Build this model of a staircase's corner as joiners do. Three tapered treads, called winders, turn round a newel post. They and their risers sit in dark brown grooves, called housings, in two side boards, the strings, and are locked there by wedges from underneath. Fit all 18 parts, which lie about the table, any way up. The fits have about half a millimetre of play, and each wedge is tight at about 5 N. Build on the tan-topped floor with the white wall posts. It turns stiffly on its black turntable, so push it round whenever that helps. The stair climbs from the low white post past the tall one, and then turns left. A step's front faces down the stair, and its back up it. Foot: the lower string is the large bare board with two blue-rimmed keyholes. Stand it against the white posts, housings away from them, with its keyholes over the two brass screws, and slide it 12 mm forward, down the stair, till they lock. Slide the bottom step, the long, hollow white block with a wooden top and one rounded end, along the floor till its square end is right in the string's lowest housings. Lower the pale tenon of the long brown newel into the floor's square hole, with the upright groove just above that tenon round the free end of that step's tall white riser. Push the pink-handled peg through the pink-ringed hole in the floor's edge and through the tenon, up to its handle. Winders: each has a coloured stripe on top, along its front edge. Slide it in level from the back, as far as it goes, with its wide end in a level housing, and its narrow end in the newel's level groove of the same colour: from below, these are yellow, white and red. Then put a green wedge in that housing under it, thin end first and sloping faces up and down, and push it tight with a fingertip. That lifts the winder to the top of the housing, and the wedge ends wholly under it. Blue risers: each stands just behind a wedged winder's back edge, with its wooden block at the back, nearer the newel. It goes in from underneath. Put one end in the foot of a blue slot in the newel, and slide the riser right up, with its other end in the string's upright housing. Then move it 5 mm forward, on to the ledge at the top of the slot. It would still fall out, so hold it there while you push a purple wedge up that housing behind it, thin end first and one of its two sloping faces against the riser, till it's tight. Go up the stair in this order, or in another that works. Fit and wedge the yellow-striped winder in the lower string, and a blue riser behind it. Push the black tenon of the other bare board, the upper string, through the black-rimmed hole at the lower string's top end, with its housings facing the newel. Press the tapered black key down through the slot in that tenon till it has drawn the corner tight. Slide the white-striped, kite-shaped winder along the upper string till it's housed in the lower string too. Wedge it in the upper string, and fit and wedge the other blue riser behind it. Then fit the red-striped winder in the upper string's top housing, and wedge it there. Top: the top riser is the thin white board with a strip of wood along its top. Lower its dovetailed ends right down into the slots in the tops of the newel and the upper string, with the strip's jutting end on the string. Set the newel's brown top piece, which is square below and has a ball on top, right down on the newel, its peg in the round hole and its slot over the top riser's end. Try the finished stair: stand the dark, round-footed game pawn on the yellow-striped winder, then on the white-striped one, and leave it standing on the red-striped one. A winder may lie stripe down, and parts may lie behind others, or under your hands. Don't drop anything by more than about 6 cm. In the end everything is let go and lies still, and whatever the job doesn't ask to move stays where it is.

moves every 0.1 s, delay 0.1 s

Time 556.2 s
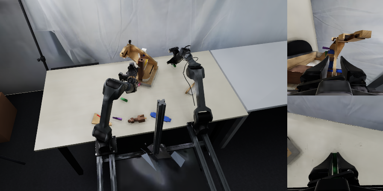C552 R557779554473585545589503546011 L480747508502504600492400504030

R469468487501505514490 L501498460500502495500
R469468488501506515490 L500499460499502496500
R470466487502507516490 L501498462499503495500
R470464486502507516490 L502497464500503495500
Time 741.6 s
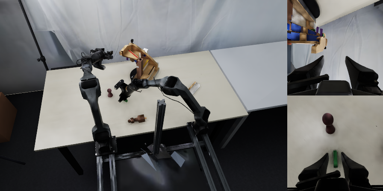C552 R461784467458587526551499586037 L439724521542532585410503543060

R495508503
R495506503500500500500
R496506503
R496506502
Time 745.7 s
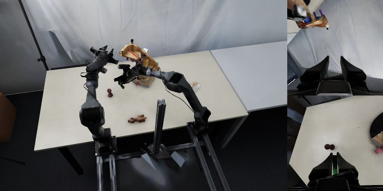C552 R459758479445580524579541545011 L451686479524508597412460525031

R502479501494507506490 L505480475508495505500
R502475502492508507490 L504485473508494506500
R503471502490510509490 L505488468509493507500
R503474501491509508490 L503491474507493507500
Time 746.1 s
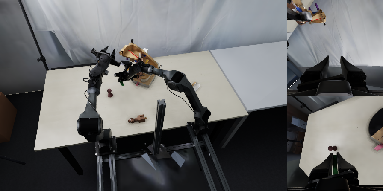C552 R459753480442578524580549536011 L454681471520501598413453518031

R504470502490510509490 L507506486502492509500
R504467502489511510490 L512522495497491512500
R504474501491509508490 L509522498496493511500
R504472501491509508490 L509524497496493514500
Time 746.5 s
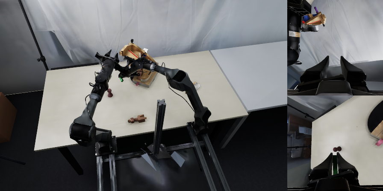C552 R460745482437574524578559520011 L458684466513501599417446512031

R504470500490509509490 L513528497494494517500
R504473499490508508490 L512527497494494515500
R505468500489509510490 L510532495493494516500
R506464500488510511490 L510536492492493518500
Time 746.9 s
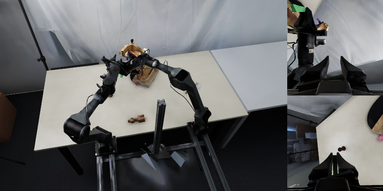C552 R461736484433570523573568505011 L463693464507510599426434512031

R505471499490507509490 L507527494494495515500
R505474498492506508490 L502529497496495511500
R504477497492505507490 L499533499498496508500
R504480497492505506490 L500532499499497507500
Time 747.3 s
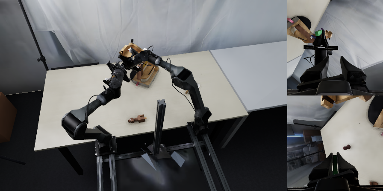C552 R462728485428566523566575492011 L465704462501517598435426514031

R503485496495503504490 L500528501501498505500
R502490496497501502490 L500522503502499503500
R501493496 L501519504502500502500
R501494496 L501515504
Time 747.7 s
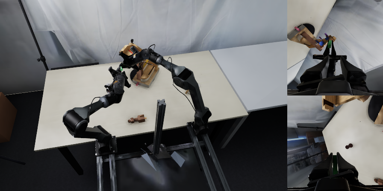C552 R463725485427565523563576487011 L466714462500518598436424514031

R501495496 L500511503502500502500
R501496496 L499507505502500502500
R501496496 L499504507502500502500
R501496497 L499503509502500502500
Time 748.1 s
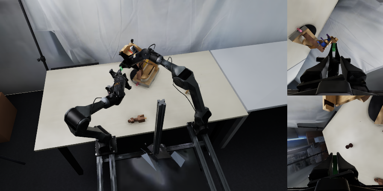C552 R463725485427565523563576487011 L466717463500518598436424514031

R501496496 L501503509
R501496496 L502504509
R501496496 L502503507
R501496496 L502501504
